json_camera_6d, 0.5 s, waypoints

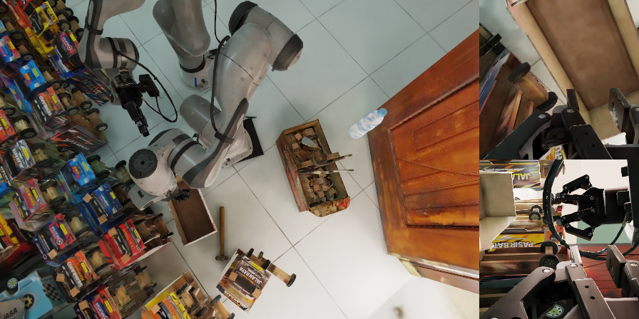R -331 -97 952, 44 87 -24, -2 -25 -97, 29. L -227 134 941, -2 37 93, 100 8 -1, 34. Camera 1229, 1 -21 -98
{"right": {"position": [-0.331, -0.097, 0.952], "rotation": [0.898, -0.430, 0.093, -0.021, -0.253, -0.967], "gripper": 0.029}, "left": {"position": [-0.227, 0.134, 0.941], "rotation": [0.078, -0.927, 0.366, 0.997, 0.078, -0.014], "gripper": 0.034}}

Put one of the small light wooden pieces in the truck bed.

{"right": {"position": [-0.331, -0.097, 0.952], "rotation": [0.898, -0.430, 0.091, -0.022, -0.252, -0.968], "gripper": 0.029}, "left": {"position": [-0.068, 0.221, 0.917], "rotation": [0.015, -0.958, 0.286, 0.999, 0.006, -0.031], "gripper": 0.034}}
